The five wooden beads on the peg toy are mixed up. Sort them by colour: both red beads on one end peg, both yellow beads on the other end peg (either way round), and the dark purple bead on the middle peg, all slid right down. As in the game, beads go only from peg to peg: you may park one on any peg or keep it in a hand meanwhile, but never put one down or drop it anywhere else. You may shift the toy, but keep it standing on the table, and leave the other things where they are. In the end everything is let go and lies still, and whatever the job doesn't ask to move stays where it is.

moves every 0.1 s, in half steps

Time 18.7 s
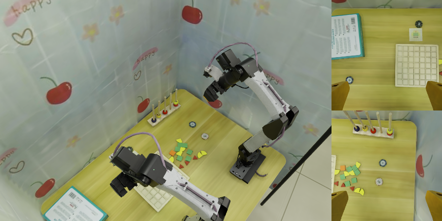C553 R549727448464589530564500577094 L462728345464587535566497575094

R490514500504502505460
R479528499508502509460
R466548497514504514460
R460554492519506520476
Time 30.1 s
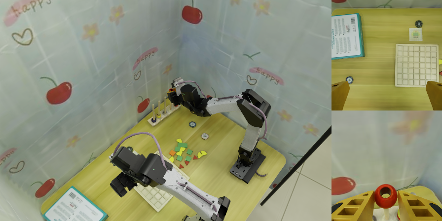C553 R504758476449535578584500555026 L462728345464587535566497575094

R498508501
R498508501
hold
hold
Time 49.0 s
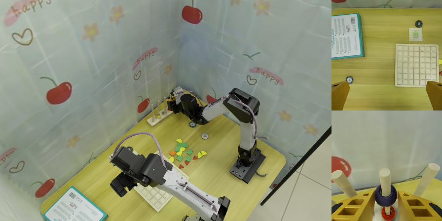C553 R503776476445535576582501558026 L462728345464587535566497575094

R507582502
R507572502
R507552502
R507538502
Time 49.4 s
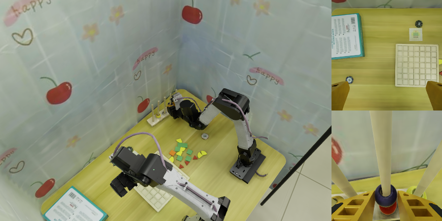C553 R503787476446536576582501558026 L462728345464587535566497575094

R505526503
R504520505
R504512505500500500514
R504506505500500500506
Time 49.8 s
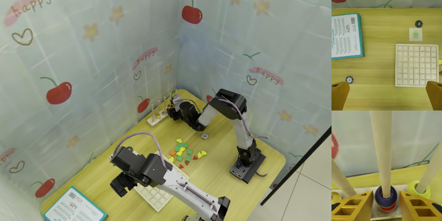C553 R503790476446536576582500558033 L462728345464587535566497575094

R504502505
R503502503
R503502503
R504500505
R503502503
hold
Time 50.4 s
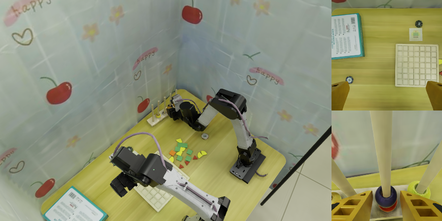C553 R503790476446536576582501558032 L462728345464587535566497575094

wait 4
R505492496
R508484491
R520474474
R527458460
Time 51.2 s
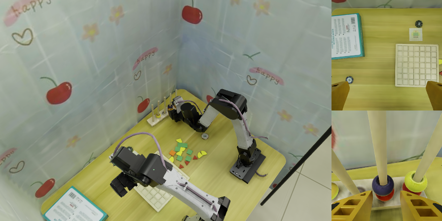C553 R506792473447539575582499558032 L462728345464587535566497575094

R507456435505496506500
R480466416505492509500
R449492412502490506500
R436504425502494506500
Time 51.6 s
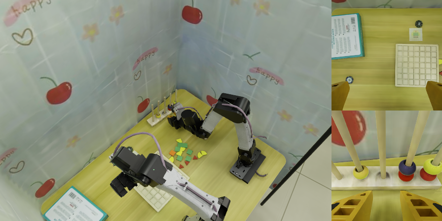C553 R502791460441538571576499564032 L462728345464587535566497575094

R433506459504496507500
R432512486502496506500
R446496516504502507500
R457486527502504509500
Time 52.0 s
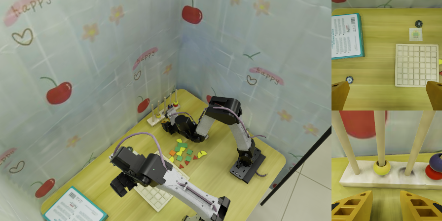C553 R494796456439539569574498567032 L462728345464587535566497575094

R468482524502504509500
R472484520502502506500
R480486514
R483486511
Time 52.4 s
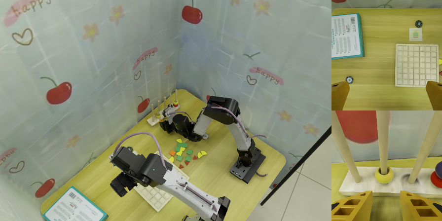C553 R492795458438537569575499567032 L462728345464587535566497575094

R486486509
R486486509
R485486507
R485486507
R488488507
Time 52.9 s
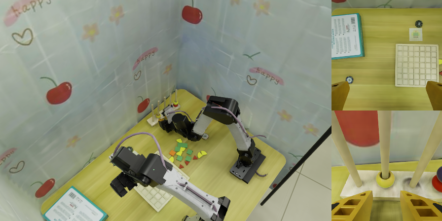C553 R490794459438536570575499567032 L462728345464587535566497575094

R494494505
R497498503
hold
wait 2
R495502507
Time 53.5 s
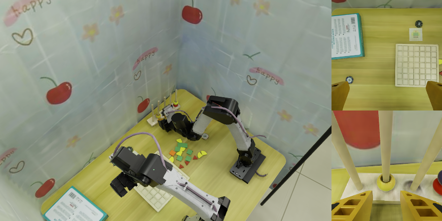C553 R490794459438536570575500567032 L462728345464587535566497575094

R489506512
R484510518
R481510521
R483508517
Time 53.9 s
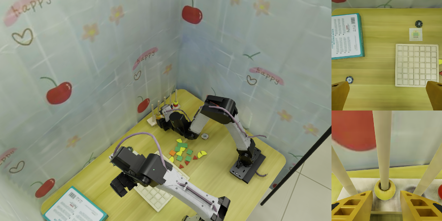C553 R487795462439536570575500566032 L462728345464587535566497575094

R486504511
R489502506
R493502504
R496502501
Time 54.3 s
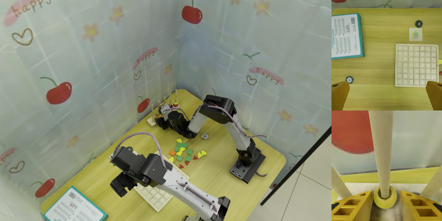C553 R486796464439536570575500566032 L462728345464587535566497575094

hold
hold
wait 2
R498500501500498500495
R498500501500498500495
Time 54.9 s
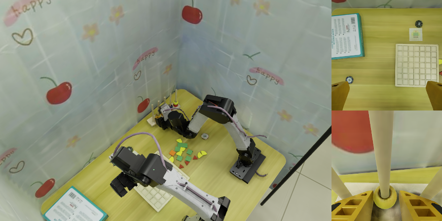C553 R486796464438536570575500566029 L462728345464587535566497575094

R500500500500498500490
R499500498500498500490
R499500498500498500490
R500500500500500500495
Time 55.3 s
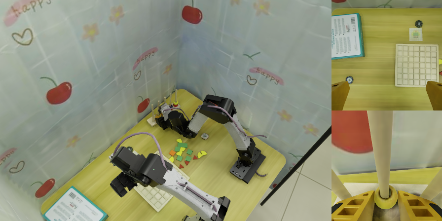C553 R486796464438536570575500566026 L462728345464587535566497575094

R500500500500500500495
R497484500500500500495
R496468498500498500505
R497438497
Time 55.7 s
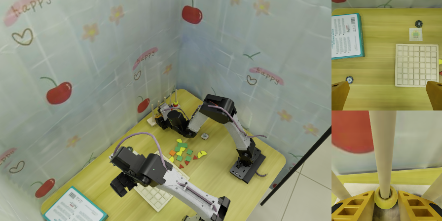C553 R486796464439538569575499567026 L462728345464587535566497575094

R502410496
R500372497505500509500
R498344501507502512500
R498332501507502515500
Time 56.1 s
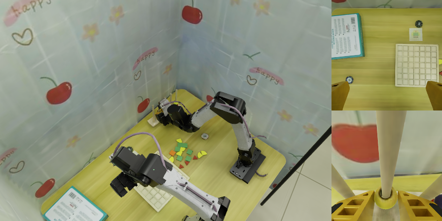C553 R486784463439542567574498568026 L462728345464587535566497575094

R497330503507502515500
R498342501507502515500
R498354501507502515500
R500378500506502513500
